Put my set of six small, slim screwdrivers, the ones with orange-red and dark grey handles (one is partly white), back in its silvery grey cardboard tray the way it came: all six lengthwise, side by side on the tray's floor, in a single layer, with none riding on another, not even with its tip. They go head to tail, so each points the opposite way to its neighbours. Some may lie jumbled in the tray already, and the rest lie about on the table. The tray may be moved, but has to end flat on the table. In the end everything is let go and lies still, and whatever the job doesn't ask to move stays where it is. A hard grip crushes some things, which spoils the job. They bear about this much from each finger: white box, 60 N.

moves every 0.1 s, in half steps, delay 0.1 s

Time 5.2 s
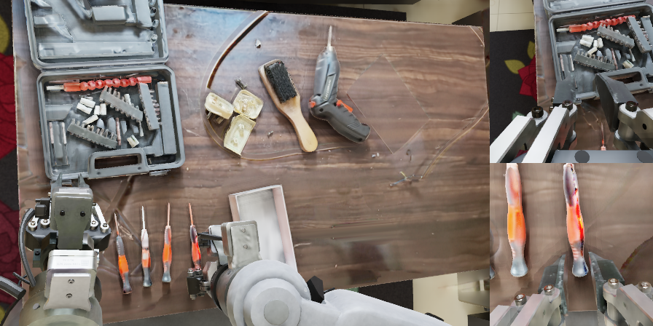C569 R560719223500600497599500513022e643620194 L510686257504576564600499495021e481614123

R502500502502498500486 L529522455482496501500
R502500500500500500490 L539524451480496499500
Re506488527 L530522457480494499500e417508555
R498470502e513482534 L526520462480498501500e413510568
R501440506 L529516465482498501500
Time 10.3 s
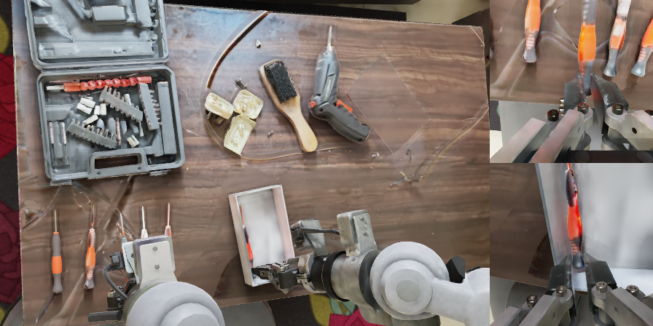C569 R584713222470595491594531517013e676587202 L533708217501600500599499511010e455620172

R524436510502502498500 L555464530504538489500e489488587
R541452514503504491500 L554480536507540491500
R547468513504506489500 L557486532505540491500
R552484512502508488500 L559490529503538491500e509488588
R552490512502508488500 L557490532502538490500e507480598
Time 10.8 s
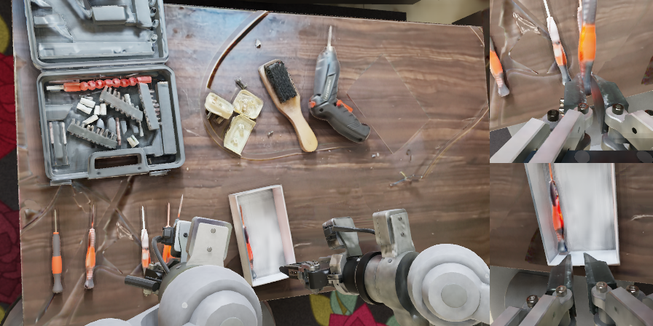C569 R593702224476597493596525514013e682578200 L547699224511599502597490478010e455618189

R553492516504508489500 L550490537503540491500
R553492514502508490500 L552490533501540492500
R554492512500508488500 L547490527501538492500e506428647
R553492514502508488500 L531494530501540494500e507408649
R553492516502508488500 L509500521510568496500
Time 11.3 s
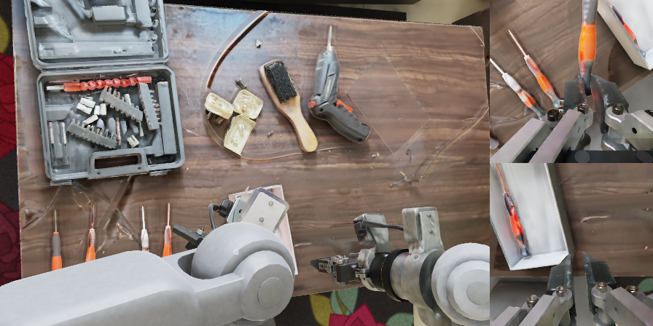C569 R606701226485599496599515507013e685572197 L561696230521598497582481446010e458607217

R553492514502508488500 L492502511520594499500
R540494512502508488500 L475506508527604504500
R528496508500508488500 L475506506525604504500e579362607
R517496507500508488500 L480504501523604503500e586376582
R514496510502508490500 L481502507522602501504
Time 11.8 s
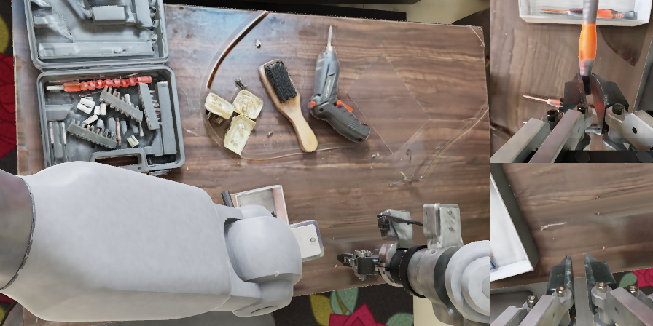C569 R618699228497600497600503499013e686569196 L563696231522597496510494401010e472574251

R503498506501504496500 L481504505522602501500
L481504505522602501500
L480502503522602501500
L481502505522602501500e540462508
L500508514515566506500e502516498
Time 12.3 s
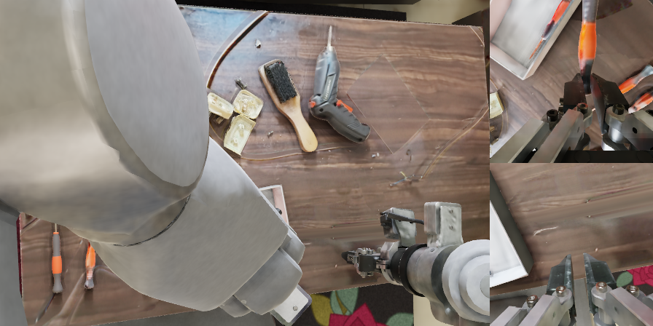C569 R619699229500600498600500496013e686570196 L561697233521598497424514436010e494553260

L521516519505528509500
L526510514503510506500
L523508515503508504500e495534495
L519510515501512506500e491542491
L523510517501510506500
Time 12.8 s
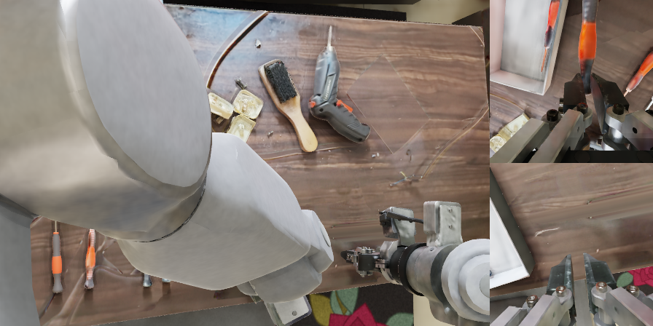C569 R619699229500600498600500497013e686570196 L565699236514599498409512460010e495559260

L518508513501506504500
L513506508503510504500e495532493
L509506507503514506500e492538489
L510506500501512506500
L511504504503514506500
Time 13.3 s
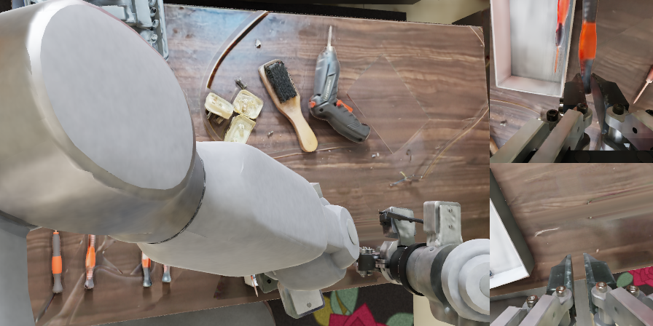C569 R619699229500600498600500497013e686570196 L569701239510600500405509470010e495568258

L509504507505516505500e496538488
L509506503503514506500e492540487
L502506498499506504500
hold
L496500501
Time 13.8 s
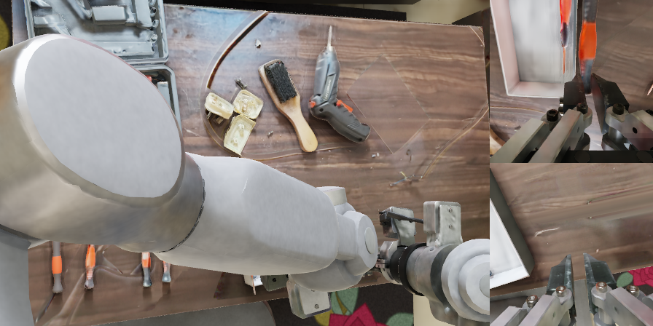C569 R619699229500600498600500497013e686570196 L572701241506600502402507481010e495575255

L496500499
L496500499
L496500501
L496500501
hold
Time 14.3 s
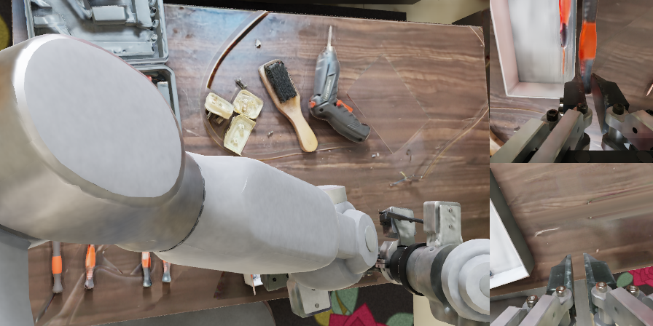C569 R619699229500600498600500497013e686570196 L571701241506600502402506481010e495577255

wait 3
L519516515
L537530533
L543550532e501598451
L536562521e501608439
L519552505498494500500
L509536503498494500500
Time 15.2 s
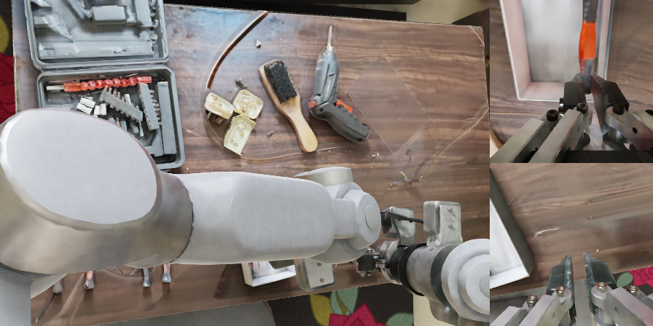C569 R619699229500600498600500497013e686570196 L578711247505600502402505482010e496592247

L507526503
L502524500
L500524498
L502512500500500498514e492530477
L504504497e490528477
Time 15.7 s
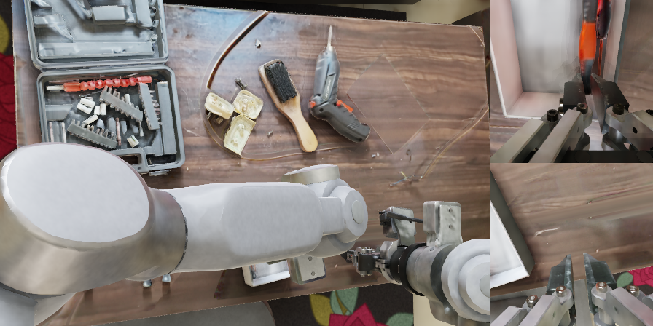C569 R619699229500600498600500497013e686570196 L578718247505600502402505481011e497598242

L503492495
L504482497500498500494
L502466500500498500491
L502452502500500498493e477502495
L492442501e465502495
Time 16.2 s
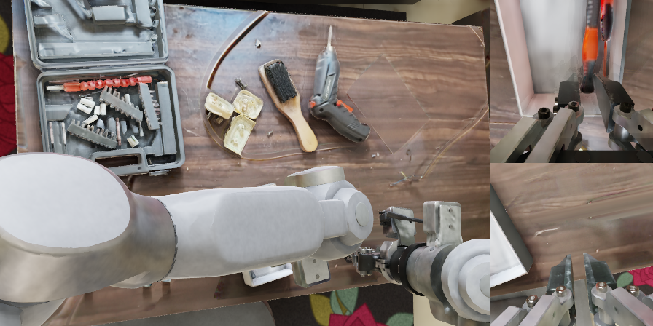C569 R619699229500600498600500497013e686570196 L578713247504600502402505481015e493600241

L487436492
L466454487
L448472490502500500500
L431486486
L456488489
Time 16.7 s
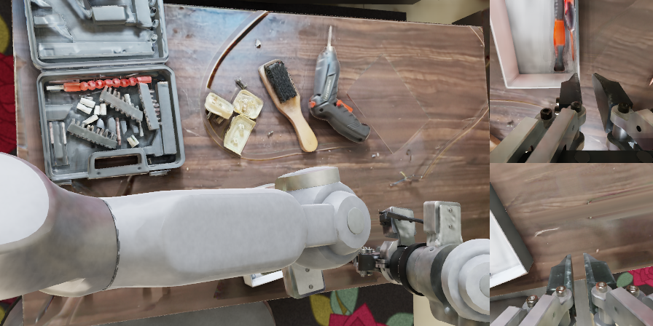C569 R619699229500600498600500497013e685571197 L568703245504600501402505480015e481598240

R484500498500500500508 L454492489e451496487
R465502497500500500508 L443492487e441494483
R453504497500500500506 L429496485498498500500
R463502498 L455496487
R451504495 L460496490
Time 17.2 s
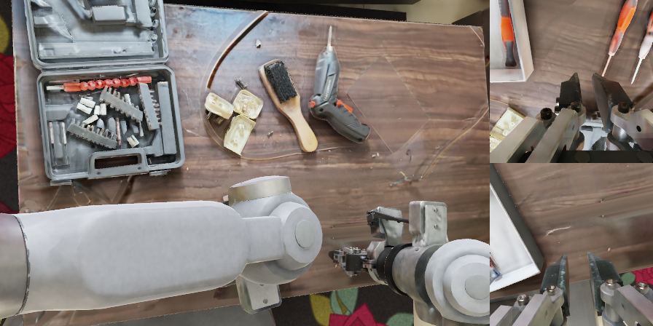C569 R613699229501600498600499496020e683575199 L553702242504600501402504480015e467595237

R436506494 L452494489
R420506490 L437496487
R448504490 L464496491
R450506490 L477496493500502500500
R442508491 L477496493
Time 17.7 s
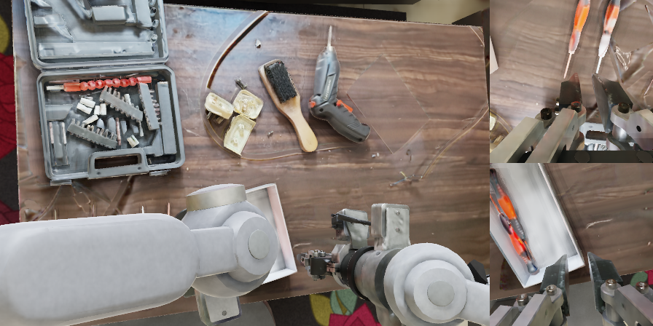C569 R600700228501600498600499496020e677585204 L542701240504600501402504480015e457592234

R421508488 L465498493
R450504492 L479498495
R454504491 L473496494500500502500
R448508492 L460496492
R434508490 L446496490
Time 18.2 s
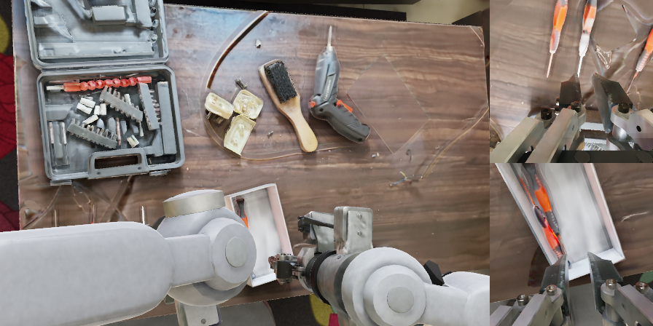C569 R586701227501600498600499496020e668594209 L534700238503600501402503480015e451589232

R442506491 L448496490
R446506492 L450496490500500502500
R446506492 L450496488
R448506490 L450496490
R448508490 L448496488
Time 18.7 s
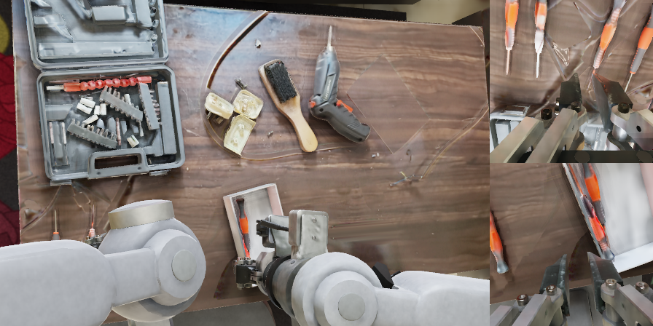C569 R572703226501600498600499496020e657603213 L520700236501600501402501480015e441584226

R446508492 L450494490
R446506492e456516527 L452494489500500502500
R448506492e454512531 L463496494e476490473
R453504497 L477498495e482496478
R469504499 L491500495
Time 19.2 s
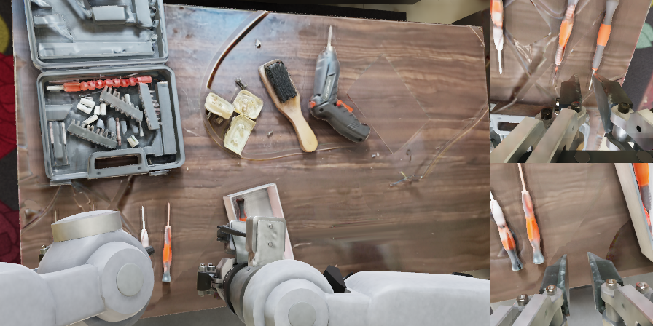C569 R560704224500600498600500496020e647608218 L509699234500600501402500480015e433579220

R473504498 L493498497500500500500
R475504498e476496528 L494498499
R473502496e475492532 L492498499
R482502503 L494500499
R486502502 L498500500
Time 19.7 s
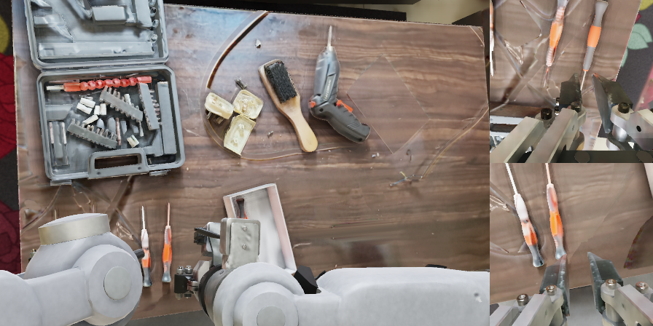C569 R552705224500600498600499496020e639609223 L506699233499600500402499480015e431578218

R486502498
R488502500e484486529
R488502498e483482535
R489502506
R488502502
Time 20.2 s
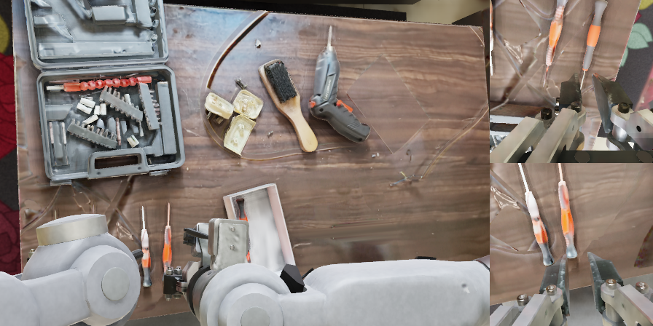C569 R548705224500600498600499496020e636608227 L506699233500600501402500480015e431578217

R494502499
Re498490512
Re500490512
hold
hold
